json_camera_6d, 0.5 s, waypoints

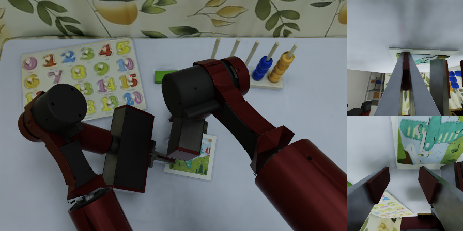R -1 34 656, -28 30 91, -17 92 -35, 46. L -13 101 639, 69 31 65, 10 -94 34, 0. Camera 655, 3 -35 -94
{"right": {"position": [-0.001, 0.034, 0.656], "rotation": [0.944, 0.257, 0.206, -0.173, 0.920, -0.353], "gripper": 0.046}, "left": {"position": [-0.013, 0.101, 0.639], "rotation": [-0.715, 0.169, 0.679, 0.097, -0.937, 0.336], "gripper": 0.000}}

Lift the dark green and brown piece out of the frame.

{"right": {"position": [0.014, 0.045, 0.651], "rotation": [0.960, 0.278, -0.035, -0.274, 0.903, -0.332], "gripper": 0.047}, "left": {"position": [-0.013, 0.100, 0.639], "rotation": [-0.715, 0.169, 0.679, 0.097, -0.937, 0.336], "gripper": 0.000}}
